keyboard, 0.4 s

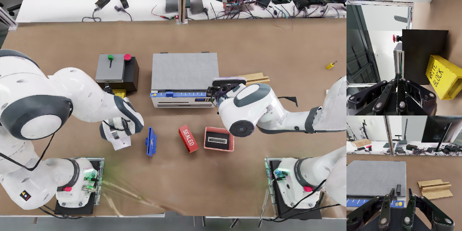R 196 741 395, 1 65 76, 100 -2 1, 44. L -365 817 447, -32 0 95, 0 100 0, 1. Camera 938, -2 95 32, 100 2 0

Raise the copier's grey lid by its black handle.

R> f2 w2 L> a1 s1 x1
